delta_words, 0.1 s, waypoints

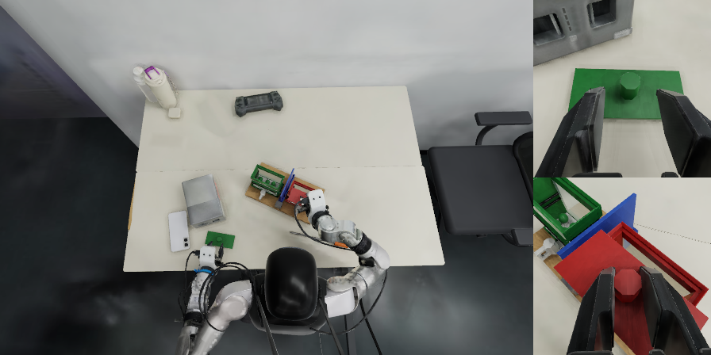R 125 946 271, -29 59 76, 94 2 34, 16. L -186 1058 126, 13 55 82, 99 -1 -15, 34. Camera 1104, 0 94 34, 100 1 0

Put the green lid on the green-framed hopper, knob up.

R left 4 down 14 away 10 tipaway 1 cw 1 close 16 L right 1 down 3 near 5 tipnear 1 open 1
